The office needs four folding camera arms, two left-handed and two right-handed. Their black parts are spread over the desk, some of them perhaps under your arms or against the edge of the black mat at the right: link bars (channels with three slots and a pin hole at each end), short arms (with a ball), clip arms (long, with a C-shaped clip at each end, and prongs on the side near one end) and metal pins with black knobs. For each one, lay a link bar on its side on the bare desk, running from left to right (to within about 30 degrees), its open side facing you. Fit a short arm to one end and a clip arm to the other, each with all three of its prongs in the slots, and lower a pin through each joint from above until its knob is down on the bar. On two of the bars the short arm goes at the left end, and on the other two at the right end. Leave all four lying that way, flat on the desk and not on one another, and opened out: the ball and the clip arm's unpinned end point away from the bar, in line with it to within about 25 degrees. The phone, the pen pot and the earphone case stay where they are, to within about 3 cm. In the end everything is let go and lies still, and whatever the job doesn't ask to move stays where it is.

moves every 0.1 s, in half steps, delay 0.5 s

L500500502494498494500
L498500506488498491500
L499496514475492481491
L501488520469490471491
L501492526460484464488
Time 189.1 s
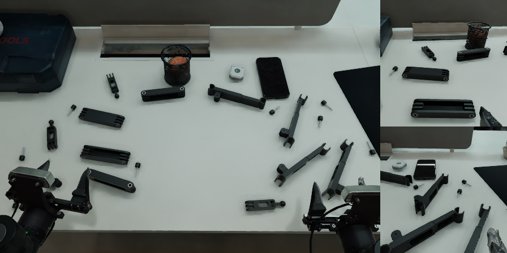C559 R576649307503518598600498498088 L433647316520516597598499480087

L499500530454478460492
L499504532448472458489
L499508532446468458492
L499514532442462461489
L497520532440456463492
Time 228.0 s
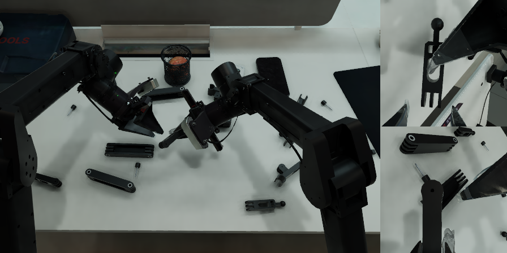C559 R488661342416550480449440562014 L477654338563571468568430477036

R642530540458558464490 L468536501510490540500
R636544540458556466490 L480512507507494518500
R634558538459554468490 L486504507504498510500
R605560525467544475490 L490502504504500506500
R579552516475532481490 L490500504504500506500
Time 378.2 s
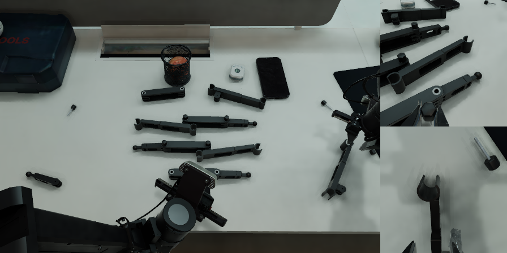C559 R601666335500600500584500446025 L510663314550539577584500445012

L502496500
hold
hold
hold
R500512500 L504500508
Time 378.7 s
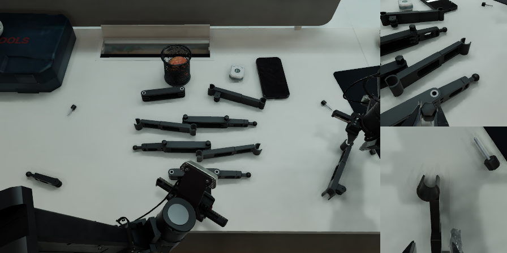C559 R601666335500600500584500446025 L510662314551538577583499445012

R500522502 L511498518
R500544502 L522496533
R500560502 L530494543
R500556504 L524506535
R500546506 L517514521
R500528506 L508520508
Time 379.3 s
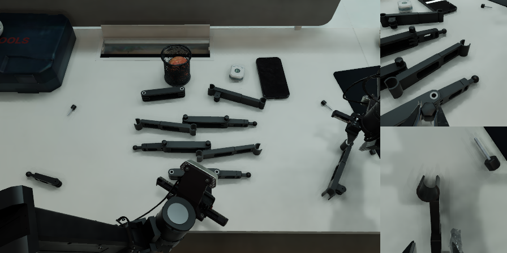C559 R601668335500600500584500446025 L511662316551538577583499445012

R498516502 L504516504
R498506502502500500474 L502508502
R500504500500500500474
R500502500500500500488
R500502500500500500489
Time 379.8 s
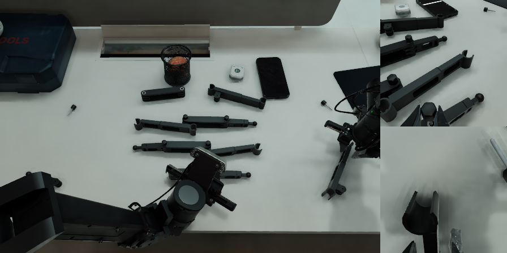C559 R601679335500600499584500446025 L515663322551538577583499445012

R500502500500500500489
R500502500500500500489
hold
hold
R500488500 L500510500
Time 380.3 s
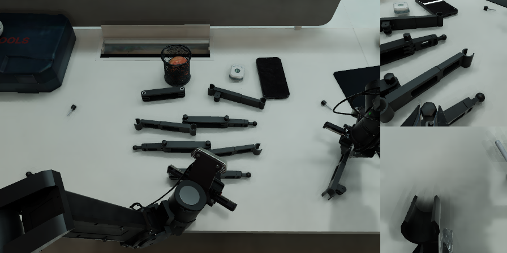C559 R601679335500600500584500446011 L516664323552538577583499445012

R500472500 L500518500
R500446500 L500522500
R500426498 L500520500
R498440496 L500510500
R498464492
R498484492
R498488498
R500490500
R500492500
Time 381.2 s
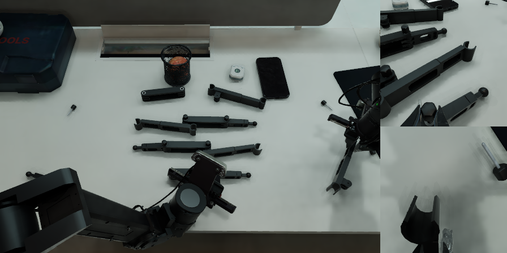C559 R601669336500600501584500446011 L516669323551538577583499445012

R500492500
R500492498
R500494500
R500496500
hold
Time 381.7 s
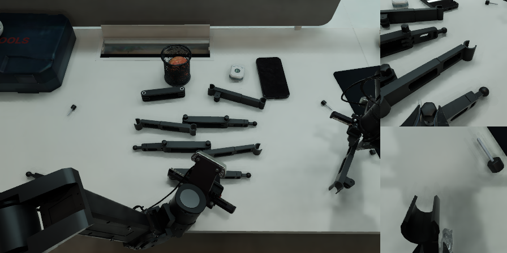C559 R601668335500600499584500446011 L516669323552538577583499445012

hold
L500508500
L500518500
L498524500
L498522500
L500512500
L500506500
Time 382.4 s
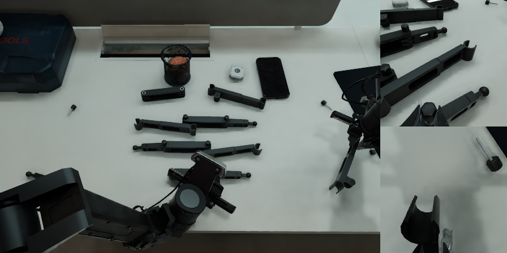C559 R601667335500600500584500446011 L516669323552538577583499445012

L498506498
L498508498
L498508498
L498508498
L498506498
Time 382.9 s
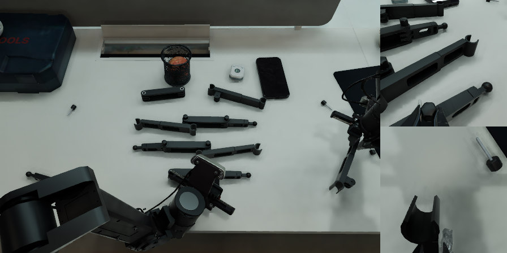C559 R601667335500600500584500446011 L516672323552537577583498445012

L498506498
L498506498
L498506498
L498506498
L498506500
L498506500
L498504498
L498504498
L498506498
L498504500
L500504500500500502514
L498504498500500502513
R494498502504498500490 L498500500500498502509
R490496502506496500490 L494498502
R452476508520482497490 L490490494
R417458514536468496490 L483480485
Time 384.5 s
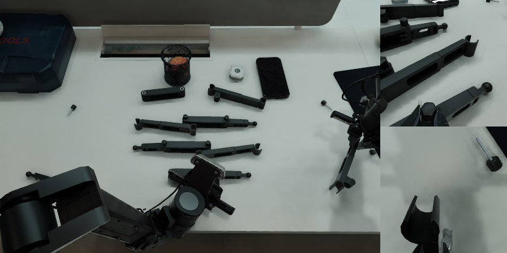C559 R601667335500600500584500446011 L516672323552537577583498445014

R383442523550454496490 L479464477
R375438528558448495490 L479448473500498494500
R369440526562446493490 L478428497492496490500
R367440528564448495490 L477418521484494491500
R365440530564448495490 L472420535476492491500
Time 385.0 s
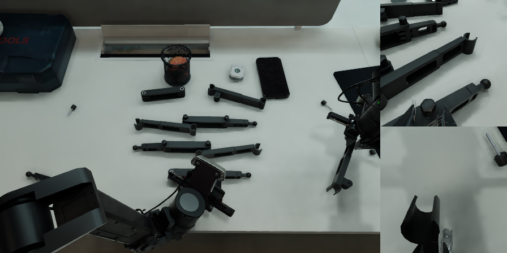C559 R592663335501599511589504455011 L514672321551539577583501445023

R365440532566448497490 L468426536470490491500
R363440530568448499490 L464428538464488492500
R361438530570450499490 L462428540461488490500
R361438528572452501490 L456428542457484488500
R363440528572454503490 L454428542453480486500
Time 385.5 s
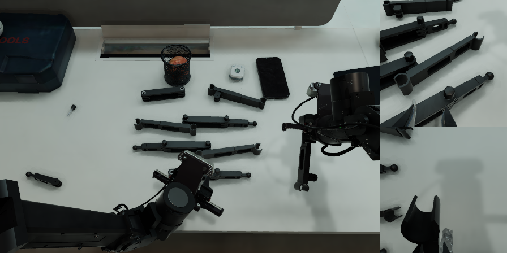C559 R560648338489584553599511502011 L505662320547550573585496448023

R369442526568458505490 L450426544447474482505
R373446522566460507490 L448428546443472479505
R377446516567462511490 L444436549437466475500
R378446514567464513490 L442438549435462473500
R376446512567466515490 L442442547437458469500
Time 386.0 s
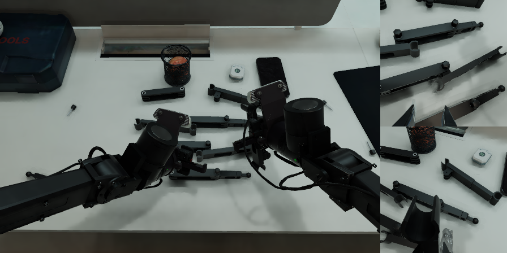C559 R526638342461549578589499546011 L493648330539573556591478465023

R376444510569466517490 L442448547436454467500
R378444506569468521490 L444454549436450463500
R382450501567470523490 L446458548438448461500
R404460496557476521490 L462468536457460468500
R428470491549482518490 L481474521473472475500
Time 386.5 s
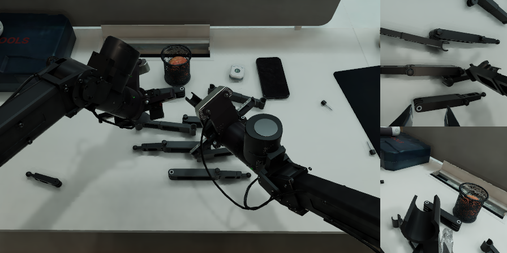C559 R496631346435510575572477566011 L477635343540588525589456513027

R466478492531490513490 L501476512491488484500
R490486492514496507490 L507480512504496492500
R502486496506500504490 L509482512508500496500
R502490498 L509482512510500496500
R502494498 L507482512510500496500
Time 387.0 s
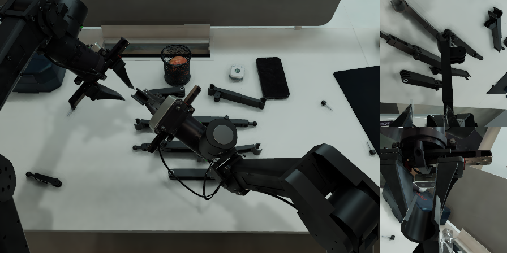C559 R470625348421471553561456566011 L464630352554584502564457564027

R502494498 L507484512510500496500
R502494498 L506484510508500496500
R502496498 L504488506506500498500
L502492502
L502496502
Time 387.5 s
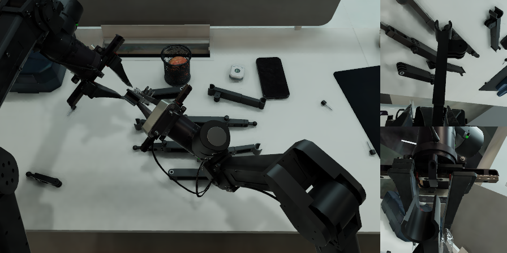C559 R468624347420467551560454565011 L464630353556583501562458566027

L500498500
hold
hold
L506506500
L514512501502500498500
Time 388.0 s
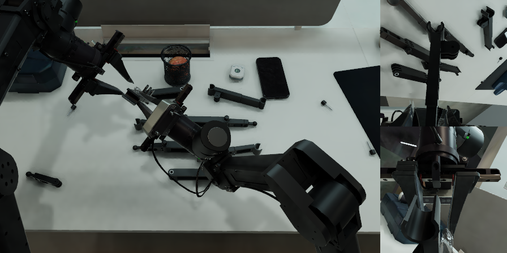C559 R468623347421465550561453564011 L465628354557582504561454565027

L524530501
L532542505
L528538505
L520528507
L508514506502498500473
L502506504502500500473
L498502502500500500486
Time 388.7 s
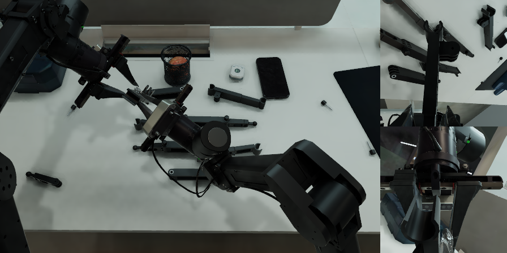C559 R468623347421465550561453564011 L469633353558581504561454564027

L498500502502500500490
L498500502502500500490
L500502502500500500490
hold
hold
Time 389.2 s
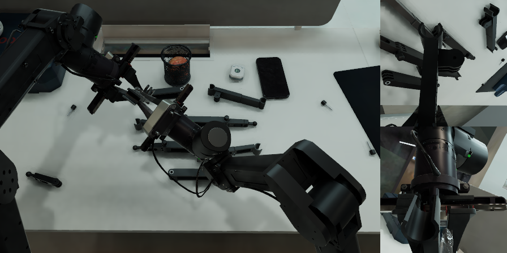C559 R469623347421465551561453564011 L472636354558581504561453564011

hold
hold
R498500500500500500517
R500500500500500500517
R500500500500500500513
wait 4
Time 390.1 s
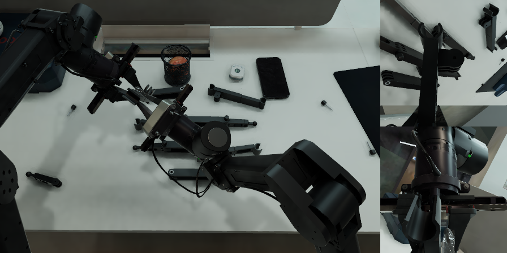C559 R468623346421465550561453564025 L472636354559581505561453564011

R504500502
R506498500
R527508487
R547516474
R577514474478502509500 L498500498502502500490
R599510481455506514500 L498502496506506500490
R622508492427514525500 L495510482526532501490
R634518500409520532500 L493512472546556500490
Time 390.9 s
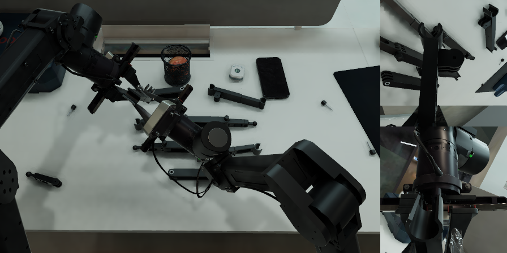C559 R470625346421466551561453564026 L472636354559581504561453564011

R640532504400526541500 L490518464566576499490
R640542502398530547500 L490526462576588499490
R638550502402536552496 L492534462580592498490
R636554500408540556500 L492540462582592498490
R636558498413548562500 L492548460584592500490
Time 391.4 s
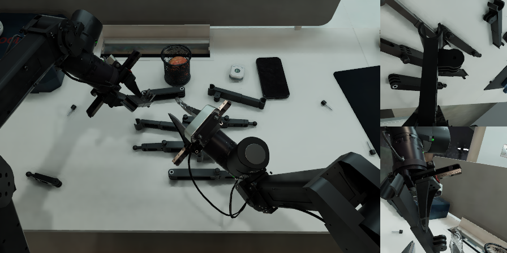C559 R495627341429480568570489571026 L471640350559581503570447547011

R638558494417552564500 L492552462586590500490
R640562492421560570500 L494558464586590500490
R640564490425566571500 L494562466586588500490
R640562492433572573495 L495564468582582500490
R640562490437576573495 L497562470578576500490
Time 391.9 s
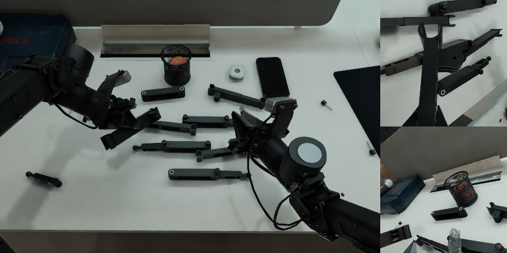C559 R530634342456514589574561527023 L468651338563578505573444461011

R636564488445582575500 L503550484554552500490
R632566486451584574500 L508538496532530499490
R632568486457590570500 L514534503516514497490
R632566486461594568500 L518538499508506498490
R631566484465598564500 L522524501504504496490
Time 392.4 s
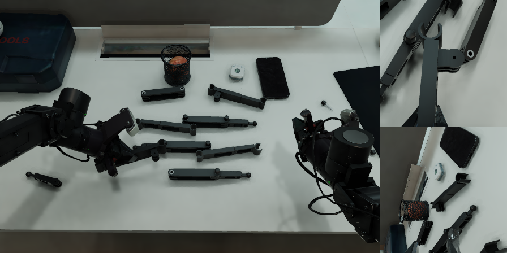C559 R565646341490549587522586454019 L465668327566574507526486404011

R631568482467602562500 L524512503
R617566483472596553500 L518502503
R605564481476588545500 L512500501
R563542483485556529500 L506500500
R525522485491528514500
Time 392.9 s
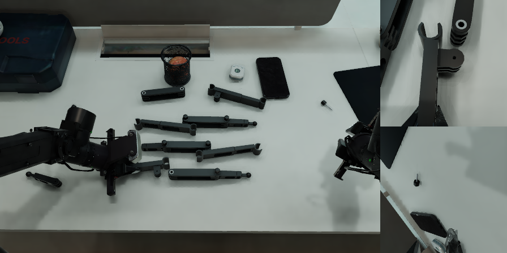C559 R599661340513576564438556446019 L467678326568573508513500401011

R502508492494510506500
R498506494496504504500
R498506494
R498506494
R496506494
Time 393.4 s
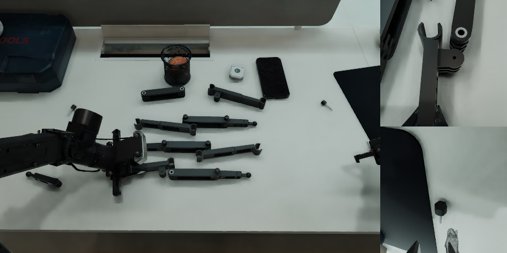C559 R620671337520588542405528486019 L469678327568573509513500401011

R496506494
R498504496
hold
hold
hold
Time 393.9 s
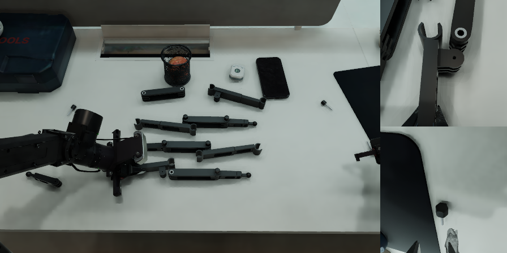C559 R620672337519589542404526488019 L469678327568572509513500401011

R500510502
R502520506 L502498498
R504534510 L506498498
R504542510 L508498500
R502534508 L510498500
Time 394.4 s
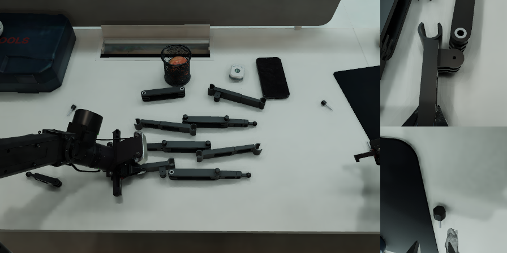C559 R620672337519590540404526488019 L469678327568572509513500401011

R502520506 L510500502
R502510504502500498480 L504500502
R500510498500500500481 L498502502
R500508496498500500488 L500502502
R498508494498500500488 L506502502
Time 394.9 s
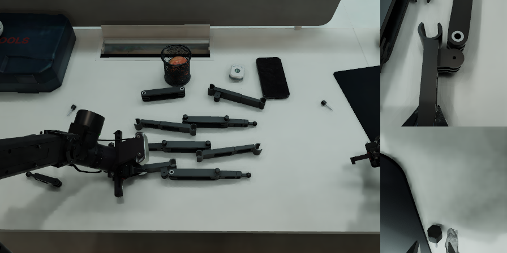C559 R621679338518590540404525487019 L471678326569572508512500401011

R498506494498500500488 L504502502
R498506494 L498504502
R498486494 L502504502
R498466494 L510504502
R498454496 L516504501
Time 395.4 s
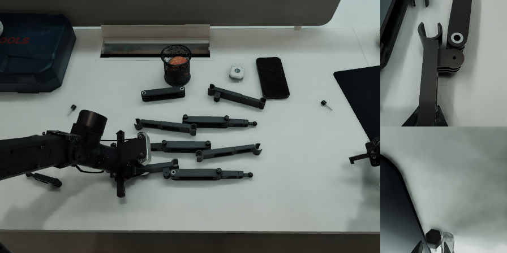C559 R621680339519589542404526488013 L472678326569572508512500401011

R502444504 L516502503
R502462504 L508502504
R502480504 L500502506
R502488504 L498500506
R504486506 L498500506
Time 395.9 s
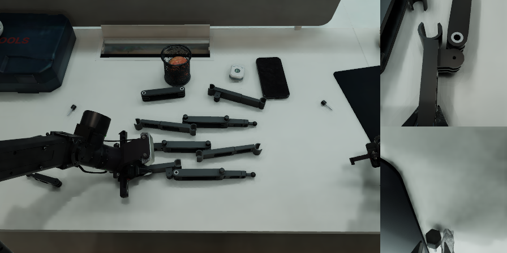C559 R621676338518590539404525487013 L475678326569572508512500401011

R504486506 L498500506
R504486508 L498500506
R502488506 L498500504
R502492504
R502496502
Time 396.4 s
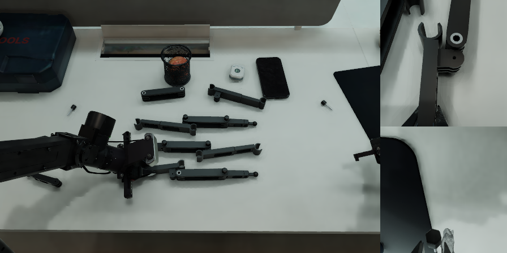C559 R620673338518590539404525487013 L476678325569572508512499401011

hold
hold
L500502500
hold
L510502500
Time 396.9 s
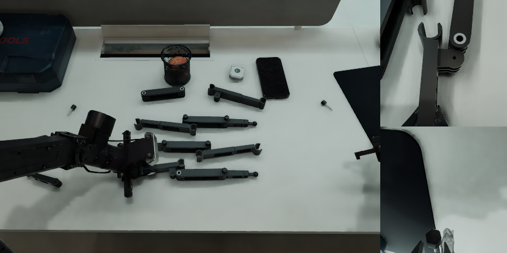C559 R621672338519590540404526487013 L476678326568572509512500401011

L518502497
L522500497
L522500497
L514502499
L506502500
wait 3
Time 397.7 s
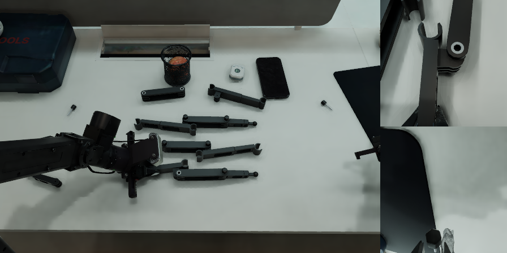C559 R621672338519590540404526488013 L479679326568572509512500401011

R478494497500484492490 L500502500500500502515
R456486494501468484490 L500500500500500502515
R413476486501434470490 L500500498500500500512
R385470479502408456490
R369470476504394446490 L496490498
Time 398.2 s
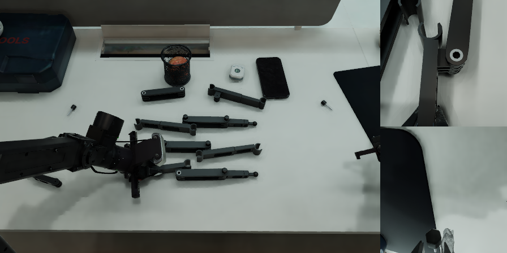C559 R621672338519589540404526488013 L480679326569572509513500401011

R367472476505394442490 L492478498
R367476476509396440490 L484458499
R367478476513396437490 L478444501
R367482476517398435490 L483438533
R365484476521400435490 L489438565498502496500
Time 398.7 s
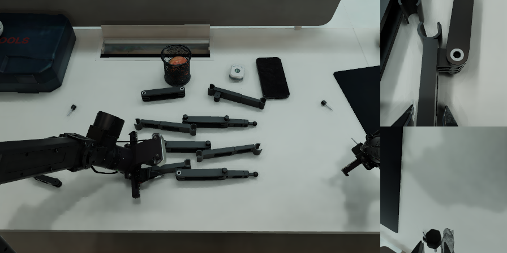C559 R599665334515583553433548443013 L480679326568573509513500401025

R365488476525406435490 L492446596498504492505
R367490478529410437490 L493458608498504492505
R367492478535412436490 L495472614498504492505
R363496476539412436490 L497478612498504490500
R359498476545416438490 L499492606498504490500
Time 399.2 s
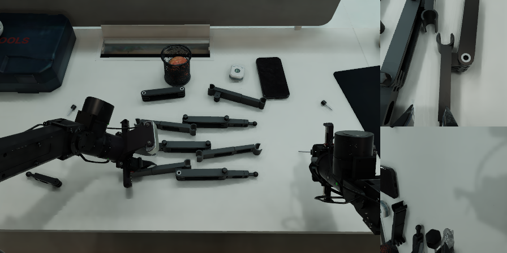C559 R565659328499571570523569431013 L476666334568572511514502401025

R357500476549418440490 L499500600498504490500
R357500476555422443490 L498508592498502490500
R355502477560424445490 L498512584498502490500
R379502477556438457490 L499514568500502492500
R399500481549448468490 L500514552500502494500
